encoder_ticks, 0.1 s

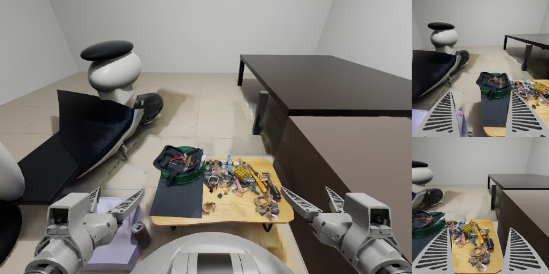R joints -125 4 12 -168 9 -24 6, 346 -270 321, 93 0 -36, 0 -100 0, 119. L joints 123 -18 -10 -168 4 25 -21, 342 276 316, 93 1 -37, 0 -100 -2, 119. Base. Camera 39 26 738, 81 0 -59, 0 -100 1
624,2088,2190,137,2150,1776,2121,119,3448,1848,1933,132,2095,2329,1807,119,0,0,2048

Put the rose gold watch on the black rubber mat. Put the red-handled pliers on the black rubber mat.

624,2089,2190,137,2150,1777,2121,119,3448,1848,1933,132,2095,2329,1807,119,10,2,2048
